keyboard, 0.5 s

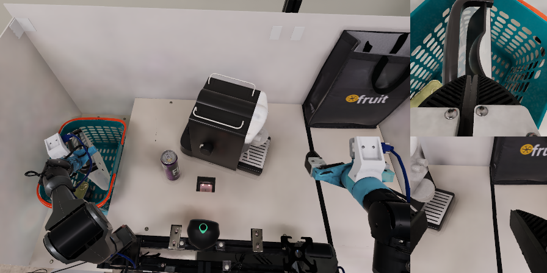R 333 579 283, 6 62 78, 100 -5 -4, 93. L -439 818 395, -20 79 59, 85 -15 50, 0. Camera 1072, 1 86 51, 100 -1 0

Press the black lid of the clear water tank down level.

-
